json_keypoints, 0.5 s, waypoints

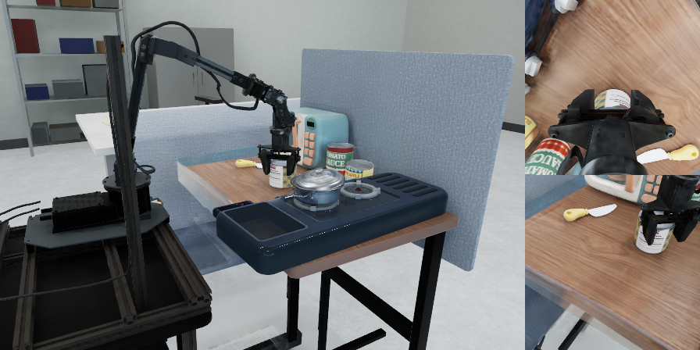R 326 -77 46, 2 0 -100, -71 70 -2, 50. Camera -82 -849 331, 41 86 -32, 90 -43 0
{"arm": {"points": [322.9, -76.9, 166.3, 350.4, -102.0, 46.9, 300.7, -52.6, 45.7]}}

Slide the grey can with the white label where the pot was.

{"arm": {"points": [364.0, -35.3, 167.8, 391.2, -60.4, 48.3, 341.5, -11.0, 47.2]}}
